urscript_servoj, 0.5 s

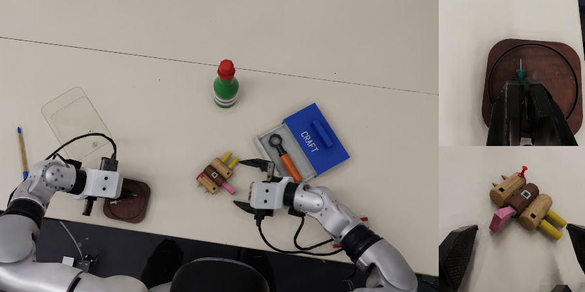R joints -43 -57 62 -3 25 -9 30, 258 -15 35, 17 86 -48, 94 0 34, 80. L joints -37 85 -69 18 -42 -32 -61, 204 223 27, 1 -66 -75, -100 -1 -1, 5. Camera 88 7 970, 25 3 -97, 14 -99 0
servoj([-0.7538, -0.9939, 1.0870, -0.0607, 0.4411, -0.1615, 0.5159]) # right
rq_move(5) # right
servoj([-0.6473, 1.4833, -1.2025, 0.3172, -0.7375, -0.5600, -1.0715]) # left
rq_move(239) # left

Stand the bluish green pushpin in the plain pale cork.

rq_move(1) # right
servoj([-0.6867, 1.6030, -1.1386, 0.1231, -0.4624, -0.6839, -0.8943]) # left
rq_move(255) # left
